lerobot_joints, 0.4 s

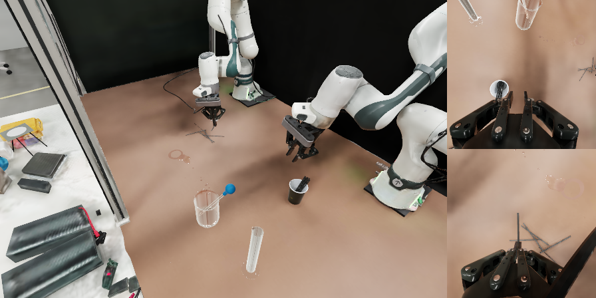R joints -18 14 49 -142 -7 156 -12, 404 -233 88, 1 17 -99, 74 -67 -11, 3. L joints -7 -22 -32 -155 -28 147 -16, 359 259 205, 15 -21 -97, 0 -98 21, 30. Camera 924 659 789, -41 -64 -65, -84 54 0
{"right_j1.pos": -17.6, "right_j2.pos": 13.8, "right_j3.pos": 49.0, "right_j4.pos": -142.4, "right_j5.pos": -6.5, "right_j6.pos": 156.3, "right_j7.pos": -12.5, "right_grip.pos": 4, "left_j1.pos": -7.0, "left_j2.pos": -22.4, "left_j3.pos": -31.6, "left_j4.pos": -154.7, "left_j5.pos": -28.3, "left_j6.pos": 146.6, "left_j7.pos": -15.9, "left_grip.pos": 34}

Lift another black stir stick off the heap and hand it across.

{"right_j1.pos": -22.4, "right_j2.pos": 14.1, "right_j3.pos": 58.6, "right_j4.pos": -140.6, "right_j5.pos": 1.1, "right_j6.pos": 156.8, "right_j7.pos": -23.7, "right_grip.pos": 0, "left_j1.pos": -11.1, "left_j2.pos": -18.0, "left_j3.pos": -29.4, "left_j4.pos": -148.7, "left_j5.pos": -36.2, "left_j6.pos": 146.2, "left_j7.pos": -12.3, "left_grip.pos": 33}
